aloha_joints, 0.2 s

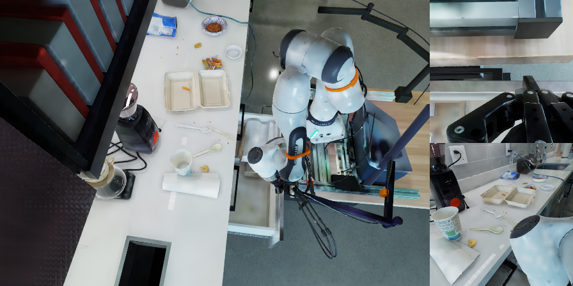R joints 22 27 28 -150 24 153 26, 134 300 -133, -50 2 -87, 2 100 1, 0. Camera 407 732 1114, 5 -45 -89, -100 -9 -1
[0.384, 0.464, 0.490, -2.623, 0.423, 2.669, 0.462, 0.00]

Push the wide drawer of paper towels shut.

[0.432, 0.584, 0.457, -2.592, 0.407, 2.763, 0.477, 0.00]
